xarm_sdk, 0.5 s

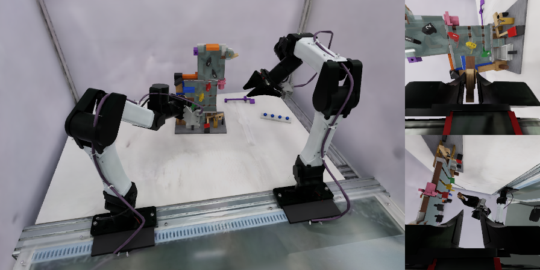R 305 -179 269, 17 59 -79, -98 0 -20, 40. L 391 65 201, 67 -70 -25, -20 15 -97, 26. Camera -472 137 727, 76 -14 -63, -17 -98 0
right.set_servo_cartesian([304.8, -179.4, 269.0, -165.6, 35.4, -81.8])
right.set_gripper_position(382)
left.set_servo_cartesian([391.4, 64.6, 201.3, -104.5, -2.3, -135.9])
left.set_gripper_position(248)

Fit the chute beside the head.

right.set_servo_cartesian([300.5, -178.4, 268.2, -167.9, 36.5, -83.1])
right.set_gripper_position(378)
left.set_servo_cartesian([375.9, -2.3, 237.6, -95.9, 5.4, -140.1])
left.set_gripper_position(0)
